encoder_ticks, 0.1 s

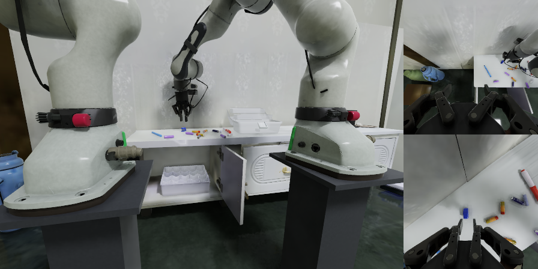R joints 31 34 2 -103 -12 140 75, 582 43 403, 12 -7 -99, -56 -83 -1, 30. L joints 5 -65 6 -162 2 125 7, 346 364 721, 48 1 -88, 1 -100 0, 88. Camera -405 121 498, 96 -19 -19, -19 -98 0
2396,2433,2074,878,1912,3639,2906,30,2103,1309,2116,203,2076,3471,2128,88

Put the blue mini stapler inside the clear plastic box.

2418,2474,2058,919,1889,3634,2934,30,2103,1309,2116,203,2076,3471,2128,88
